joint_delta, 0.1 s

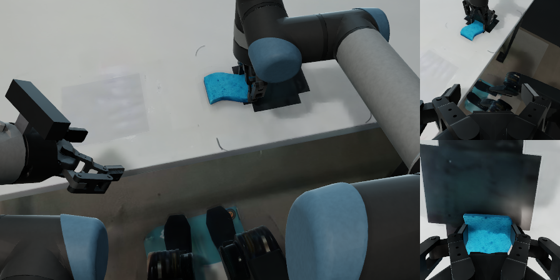R joints -181 -54 74 -110 -90 84, 722 -133 17, 0 0 -100, -100 -8 0, 56. L joints -192 -99 114 -133 -120 36, 492 159 231, 29 -58 -76, -83 -54 9, 85. Camera 142 57 860, 48 -9 -87, -18 -98 0

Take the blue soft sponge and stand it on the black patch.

R520508487506500517461 L509531508435464507500
